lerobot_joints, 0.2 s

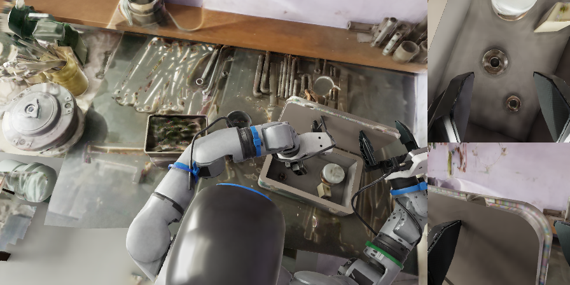R joints -27 -38 -23 18 38 9 54, 377 -250 199, 82 54 20, 54 -84 4, 82. L joints -96 7 -66 38 -57 66 -26, 311 -121 72, 13 -48 -86, -96 -29 2, 50. Camera -10 17 740, 42 12 -90, 29 -96 0
{"right_j1.pos": -27.2, "right_j2.pos": -37.6, "right_j3.pos": -23.1, "right_j4.pos": 17.6, "right_j5.pos": 38.2, "right_j6.pos": 8.5, "right_j7.pos": 53.7, "right_grip.pos": 100, "left_j1.pos": -96.4, "left_j2.pos": 7.0, "left_j3.pos": -65.6, "left_j4.pos": 38.1, "left_j5.pos": -56.8, "left_j6.pos": 66.3, "left_j7.pos": -26.3, "left_grip.pos": 62}

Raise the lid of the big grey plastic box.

{"right_j1.pos": -27.2, "right_j2.pos": -37.6, "right_j3.pos": -23.1, "right_j4.pos": 17.6, "right_j5.pos": 38.2, "right_j6.pos": 8.5, "right_j7.pos": 53.7, "right_grip.pos": 100, "left_j1.pos": -96.6, "left_j2.pos": 6.6, "left_j3.pos": -67.1, "left_j4.pos": 39.7, "left_j5.pos": -55.4, "left_j6.pos": 64.6, "left_j7.pos": -28.2, "left_grip.pos": 61}
